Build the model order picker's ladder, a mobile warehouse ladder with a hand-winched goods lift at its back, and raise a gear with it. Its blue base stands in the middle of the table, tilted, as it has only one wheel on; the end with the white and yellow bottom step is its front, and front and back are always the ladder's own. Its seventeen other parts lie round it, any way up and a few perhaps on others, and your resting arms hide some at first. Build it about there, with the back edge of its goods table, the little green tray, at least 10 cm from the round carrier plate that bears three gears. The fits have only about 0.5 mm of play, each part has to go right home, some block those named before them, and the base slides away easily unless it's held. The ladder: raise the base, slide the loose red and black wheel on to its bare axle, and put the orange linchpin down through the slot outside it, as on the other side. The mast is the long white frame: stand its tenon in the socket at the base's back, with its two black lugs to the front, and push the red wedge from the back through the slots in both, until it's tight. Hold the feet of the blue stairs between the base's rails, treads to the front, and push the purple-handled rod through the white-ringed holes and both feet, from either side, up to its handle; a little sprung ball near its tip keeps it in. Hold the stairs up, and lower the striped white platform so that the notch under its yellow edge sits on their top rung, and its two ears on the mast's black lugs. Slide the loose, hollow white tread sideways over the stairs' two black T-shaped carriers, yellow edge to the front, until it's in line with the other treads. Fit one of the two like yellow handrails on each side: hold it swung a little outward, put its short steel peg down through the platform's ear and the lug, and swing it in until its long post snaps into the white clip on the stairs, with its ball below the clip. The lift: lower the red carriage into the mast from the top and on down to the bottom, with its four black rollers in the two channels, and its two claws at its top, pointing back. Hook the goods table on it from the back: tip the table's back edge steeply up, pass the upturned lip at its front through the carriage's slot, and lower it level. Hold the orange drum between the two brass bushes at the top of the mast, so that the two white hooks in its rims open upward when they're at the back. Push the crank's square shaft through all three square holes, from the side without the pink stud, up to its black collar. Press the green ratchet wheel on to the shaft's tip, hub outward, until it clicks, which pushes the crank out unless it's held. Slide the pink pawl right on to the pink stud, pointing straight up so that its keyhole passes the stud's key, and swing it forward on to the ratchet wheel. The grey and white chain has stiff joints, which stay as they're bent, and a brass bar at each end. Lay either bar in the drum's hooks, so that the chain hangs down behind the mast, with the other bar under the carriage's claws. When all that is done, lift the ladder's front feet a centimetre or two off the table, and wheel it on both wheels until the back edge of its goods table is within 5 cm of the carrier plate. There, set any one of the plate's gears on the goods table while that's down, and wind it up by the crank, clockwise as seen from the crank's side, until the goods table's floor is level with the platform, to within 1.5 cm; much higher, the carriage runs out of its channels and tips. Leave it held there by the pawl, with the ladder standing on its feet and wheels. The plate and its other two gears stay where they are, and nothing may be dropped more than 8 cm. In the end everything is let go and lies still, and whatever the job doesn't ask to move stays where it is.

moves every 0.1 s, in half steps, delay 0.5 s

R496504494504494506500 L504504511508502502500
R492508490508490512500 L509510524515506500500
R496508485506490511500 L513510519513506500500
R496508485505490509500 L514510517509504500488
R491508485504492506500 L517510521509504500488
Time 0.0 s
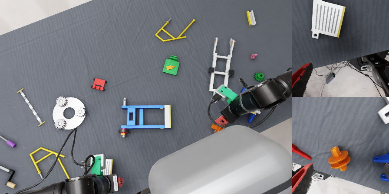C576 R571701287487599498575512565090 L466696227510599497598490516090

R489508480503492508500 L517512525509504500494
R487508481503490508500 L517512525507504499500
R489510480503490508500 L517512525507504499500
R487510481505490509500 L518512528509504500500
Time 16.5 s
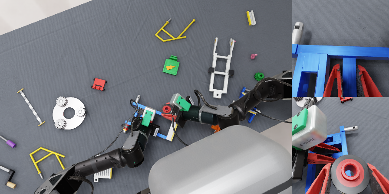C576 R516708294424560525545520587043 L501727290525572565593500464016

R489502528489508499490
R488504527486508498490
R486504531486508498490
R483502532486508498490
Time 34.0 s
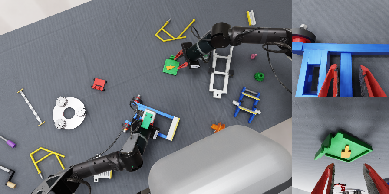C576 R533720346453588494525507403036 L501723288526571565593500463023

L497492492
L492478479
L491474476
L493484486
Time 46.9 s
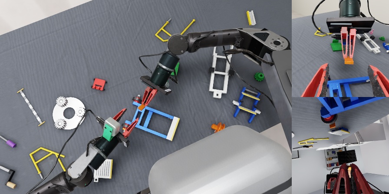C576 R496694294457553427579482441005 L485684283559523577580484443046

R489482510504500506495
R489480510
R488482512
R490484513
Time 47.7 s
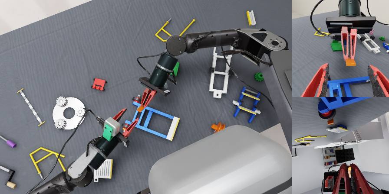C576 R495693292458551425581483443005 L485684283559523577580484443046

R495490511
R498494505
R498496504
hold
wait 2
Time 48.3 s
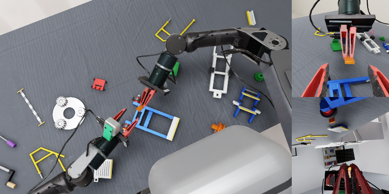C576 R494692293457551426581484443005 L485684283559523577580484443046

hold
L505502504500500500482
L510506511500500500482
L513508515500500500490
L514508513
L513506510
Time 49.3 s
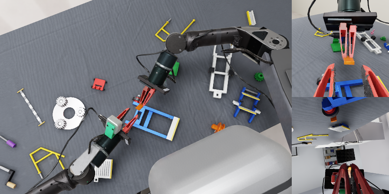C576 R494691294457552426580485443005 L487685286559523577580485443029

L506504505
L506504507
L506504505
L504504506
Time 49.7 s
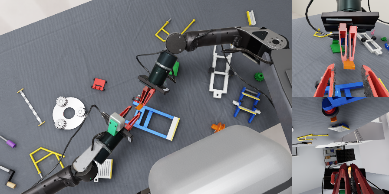C576 R494691294457552426580485443005 L489686288559523577580485442029

L505502504
L505502504
L504502506
L504502506
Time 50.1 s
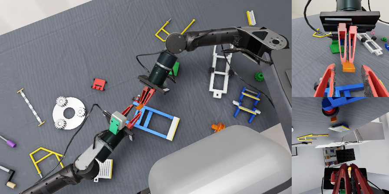C576 R494691294457552426580485443005 L490686289559523577580485442029

L505500504
L503500503
L502502505
L502502505
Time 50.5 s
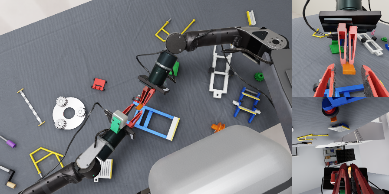C576 R494691294457552426580485443005 L490687290560523577580485442029

L503502503
L503500503
L502502505
L504500506
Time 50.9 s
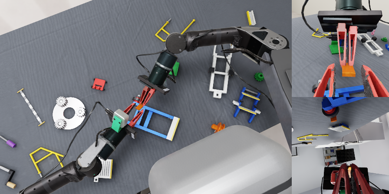C576 R494691294457552426580485443005 L491687290559523577580485443029

L502500505
L501498503502500501472
L499500502502500501472
L497500501500500500486
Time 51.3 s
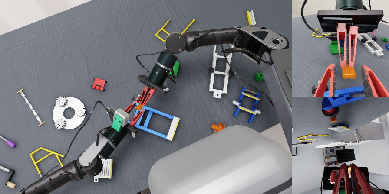C576 R494691294457552426580485443005 L492687291560523577580484442029

L497500501500500500486
L497500501500500500486
hold
hold
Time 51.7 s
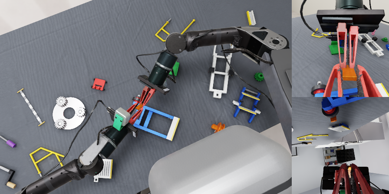C576 R494691294457552426580485443005 L492688291559523577580485443015

hold
hold
R500502500498500499514
R500502500498500499507
hold
hold
R501502498
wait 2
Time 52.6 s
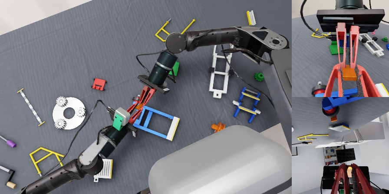C576 R494691294456551426580484442013 L492688292560523577580485442015

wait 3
R504496506
R508492512
R508492512
R509488519
R513484526
R513482528
R513482528
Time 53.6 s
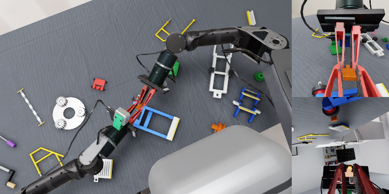C576 R494691294457551425581484443012 L492688292560523577580485442015

R510478518500502500540
R505472509500502500540
R502480505500500500540
R501490503502500501525
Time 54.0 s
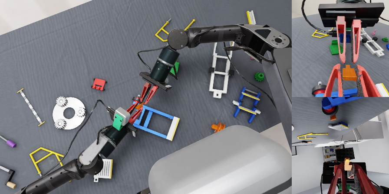C576 R496688297457551425581484443012 L492688292560523577580485442015

R500496500500500500512
hold
hold
hold
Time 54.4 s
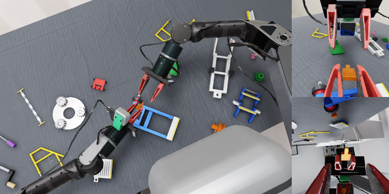C576 R497684300456551426580484442057 L492688292560523577580485442015

R501502503503502499500
R502516505506504501500
R505532509511506501500
R509550515515508500500
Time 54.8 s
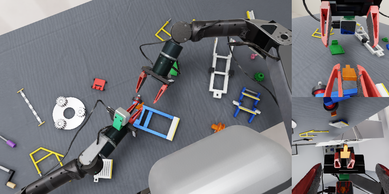C576 R497684299457551426580485443068 L492688292560523577580485442015

R510564516518510499500
R514572517522512501500
R515574520524514505500
R517572521525514507500
R519570520526514510500
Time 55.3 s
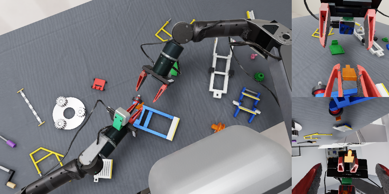C576 R497689302454557432578490439068 L492688292560523577580485442015

R518562519527514512500
R519554515528512515500
R519542511527510517500
R520532505525508518500
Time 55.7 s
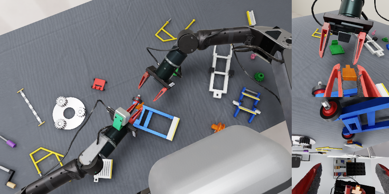C576 R499702307446566448572505431068 L492688292560523577580485442015

R519524498524504520500
R518514490521502521500
R517506488519502522500
R516502483515500520500
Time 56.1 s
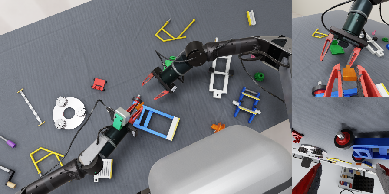C576 R501712311434568468564528428068 L492688292560523577580485442015

R517500482512498517500
R513498482509498513500
R509498484507500510500
R508500488504500506500
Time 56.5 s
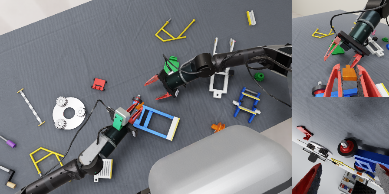C576 R503714311423561481556549434068 L492688292560523577580485442015

R506502492
R504504495
R502504496
R502504496
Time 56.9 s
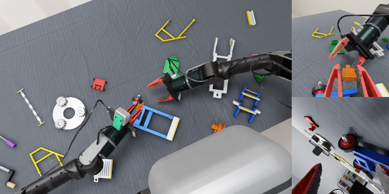C576 R505713309418555485551560439068 L492688292560523577580485442015

R502502496
R502502496
hold
L500502504499498502490
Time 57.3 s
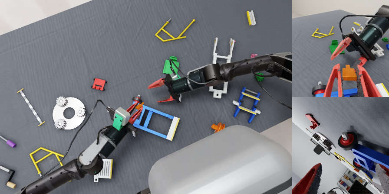C576 R505713308417554485550561439068 L492688292560523577580485442015

L496510518497494503490
L490520535491490505490
L487530553485488509490
L486538564482484511490
L487542571478482514490
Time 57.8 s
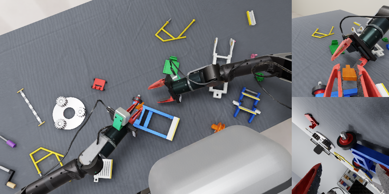C576 R506713308417554485551561439068 L492688292559524577581485443015

L493548569475484517490
L496550566471486520490
L502550558466488522490
L510546546463492523490
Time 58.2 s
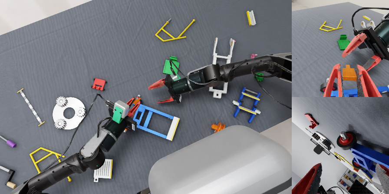C576 R506713308417554485551561439068 L488695300550535579587484453015

L517538534462496525490
L521532521461500524490
L527522508461504524490
L529512500461508522490
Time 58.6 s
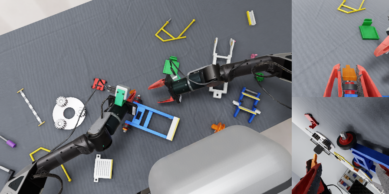C576 R506713308417554485551561439068 L484707312533559573594488467015

L530504492465510519490
L527496488470510517490
L525494485474510513490
L521492488481508509490
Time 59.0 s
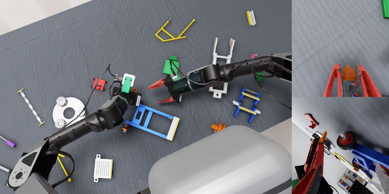C576 R506713308417554485551561439068 L484716314519583552596496471015

L513492495489504506490
L506496501
L502498501
hold
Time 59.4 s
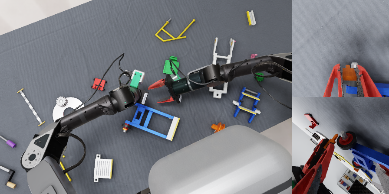C576 R506713308417554485551561439068 L488717311512595530594499466015

hold
hold
hold
hold
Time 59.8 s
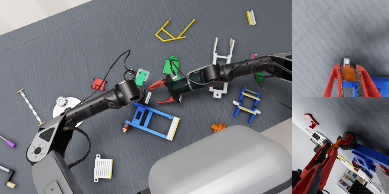C576 R506713308417554485551561439068 L490716310510596525593500464015

L500500500
L503502499
L501504498
L500506500
L501508498
L501508498498500499490
L501508498
L501508498
L502510496
L504512495
L504512495
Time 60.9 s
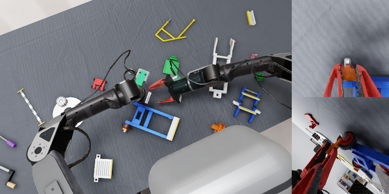C576 R506713308417554485551561439068 L490716310509596525593500464015

L503510497
L503510497
L503510497
L501508498
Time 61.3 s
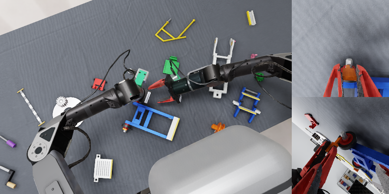C576 R506713308417554485551561439068 L489717310509597524593500464015

L501506498
L501504498
L501504498
L501506498
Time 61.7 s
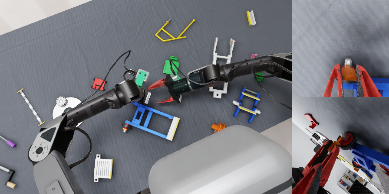C576 R506713308417554485551561439068 L490718310509597524593500464015

L501504498
hold
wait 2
L500504500
L500506500
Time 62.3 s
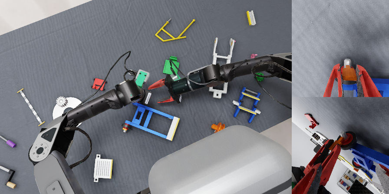C576 R506713308417554485551561439068 L490719310510597524593500464015

L500506500
L500506500
L500506500
L500506500
L500504500
L500504500
L500506500
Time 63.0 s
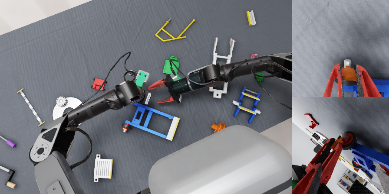C576 R506713308417554485551561439069 L490720310510597524593499464015

L500506500
L500506500
L500504500
hold
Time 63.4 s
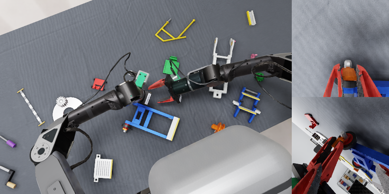C576 R506713308417554485551561439069 L490721310510597524593499464015

hold
hold
hold
R510500507499496493500 L500502500500500500514
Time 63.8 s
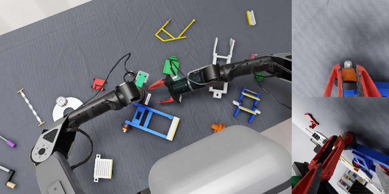C576 R506713308417554485551561439069 L490722310510597524593499464015

R520500514500492487500 L500502500500500500507
R524494524500492487500
R524492529502494490500
R525496527502496490500
R526496525502496492500
R525494527502496492500
R525494527502496492500
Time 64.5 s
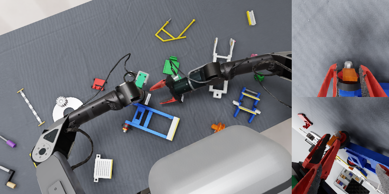C576 R509714308422559480558557441069 L490722310510597524593499464022

R524494524502496492500
R526496525502496492500
R522494523502498492500
R522494523502498492507 L500494500
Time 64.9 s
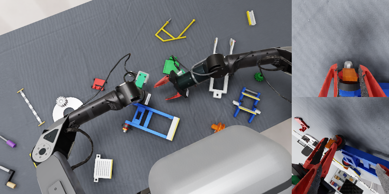C576 R514713311426563477563553444069 L490722310510597524593499464022

R523494522501496494507 L498490499
R526494525501496494500 L499490497
R526494525502498492500 L496488498
R526494525502498492500 L496486498
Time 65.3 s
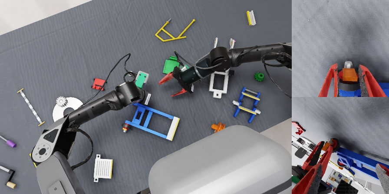C576 R519713315431568474568549446069 L490722310510597524593499464022

R525494522501496494500 L496486498
R526494525501496494500 L496486498
R526494525502496495500 L495488498
R524494524502496495506 L493486497
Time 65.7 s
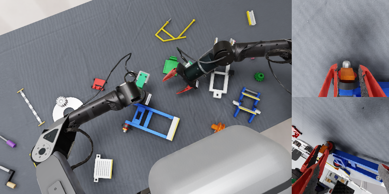C576 R524712318435571472572545448075 L491721310510596524593499463022

R525494522502496492506 L494484495498498499500
R524494524502498492500 L492482494497498497500
R524492524501496494500 L491480496
R527494523501496494500 L488480497499500497500
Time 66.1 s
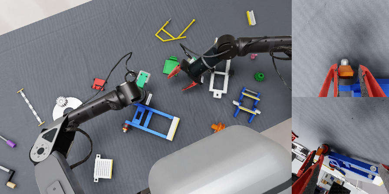C576 R529712321440574470576542451075 L491719309511596524593499462022

R526494525501498494500 L490482498499500497500
R525494522501496494500 L490482498499498497500
R525492522501496494500 L491482496497498497500
R523492522502496492505 L491484496496500494500
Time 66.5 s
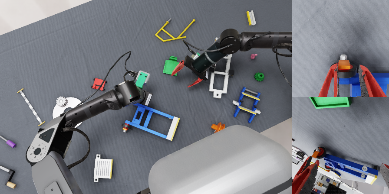C576 R534712324445577468580538454080 L490716308512597523593497463022

R525494522503496493505 L488486497497500492500
R525494522502496495500 L485488495497498492500
R525494522501496494500 L485488495496498494500
R524494524501496494500 L485488495496500494500
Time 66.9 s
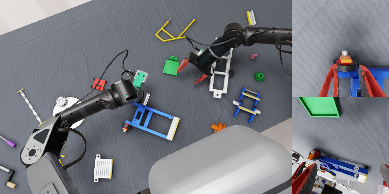C576 R539711327450579466583534456080 L490713307514597521593494463022

R523494522501496494500 L486488496497500492500
R524494520501496494500 L485490495495498491500
R523494522501496494500 L485490495494498493500
R523494522501496494505 L483492499496498494516
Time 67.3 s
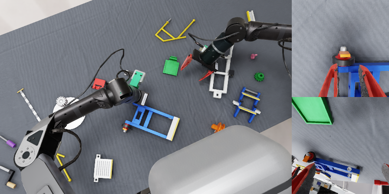C576 R545711330456582464587529459084 L488711306520596518592488463022

R523494522502496492505 L485492500497498492516
R524494520502496492500 L484494497495498491509
R521494521501494494500 L484494497495498491500
R521496521501494494500 L484494497497498492500
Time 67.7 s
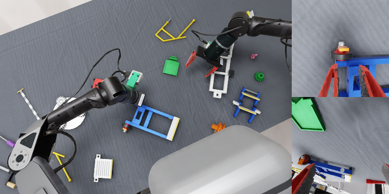C576 R550711333461584463589525462084 L487710304525596515591482463022

R519496520501496494500 L484494497496498494500
R520496518501496494500 L484494497494498493500
R520496518502494495500 L485492500495498491500
R519496520503494493500 L486494498497498492511
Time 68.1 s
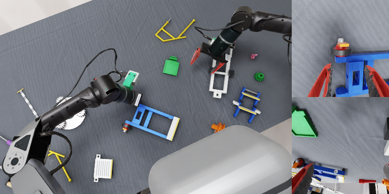C576 R556710337467586462592519465089 L486709303531594512589475463037

R521496521502494492500 L484496497496498494511
R522498519501494494500 L486496496494498493506
R522498519501494494500 L486496498495496491500
R522498519502494492500 L486496498495498491500
